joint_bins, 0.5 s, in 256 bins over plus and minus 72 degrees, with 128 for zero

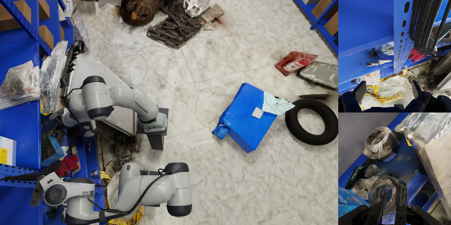R joints 45 26 -30 -142 0 206 55, 615 -113 117, 68 2 -74, -39 -83 -39, 22. L joints 4 -64 5 -162 1 124 7, 345 299 380, 45 -1 -89, 0 -100 2, 87. Camera -212 270 1443, 3 -39 -92, -100 -8 0

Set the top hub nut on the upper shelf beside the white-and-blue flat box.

126 137 123 138 109 125 107 63 128 128 128 128 128 128 128 254
